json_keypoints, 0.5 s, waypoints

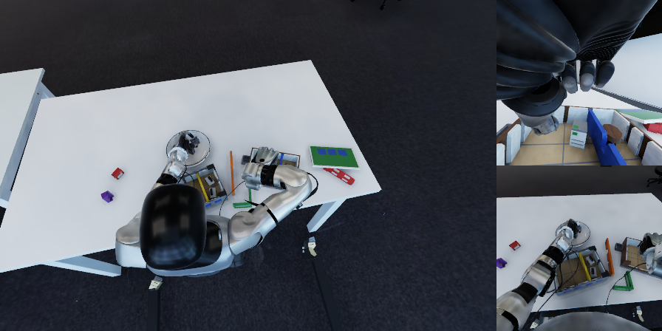R 305 -242 82, 31 -19 -93, -83 43 -36, 37, tips -13 -72 135, -14 -122 132, 0 -81 80, 14 -82 76, 29 -85 72. L 466 24 32, 39 -66 -64, 89 44 9, 32, tips -7 70 135, -10 115 132, 0 80 79, 14 84 74, 31 84 74. Camera -142 -125 831, 50 -6 -87, -14 -99 0
{"right": {"points": [267.9, -219.7, 194.4, 328.2, -254.4, 92.6, 281.5, -230.1, 72.3], "thumb": [-13.5, -72.0, 134.9], "index": [-13.6, -122.1, 132.5], "middle": [-0.1, -80.7, 80.0], "ring": [14.2, -82.4, 76.0], "little": [29.1, -84.6, 72.3]}, "left": {"points": [418.7, 103.3, 108.8, 489.2, 35.6, 34.4, 442.4, 12.6, 29.5], "thumb": [-7.4, 70.1, 134.7], "index": [-10.3, 115.3, 132.4], "middle": [-0.5, 80.1, 79.5], "ring": [14.3, 83.6, 74.1], "little": [30.7, 84.0, 74.4]}}

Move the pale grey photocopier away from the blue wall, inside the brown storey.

{"right": {"points": [267.7, -237.0, 181.6, 327.2, -277.5, 80.9, 279.9, -246.3, 58.8], "thumb": [-13.4, -72.2, 134.8], "index": [-13.5, -121.9, 132.4], "middle": [-0.1, -80.6, 80.1]}, "left": {"points": [418.7, 103.3, 108.9, 491.4, 36.7, 34.7, 440.3, 11.6, 29.3], "thumb": [-7.2, 70.5, 134.5], "index": [-10.2, 114.8, 132.4], "middle": [-0.5, 80.2, 79.4], "ring": [14.3, 83.7, 74.1]}}
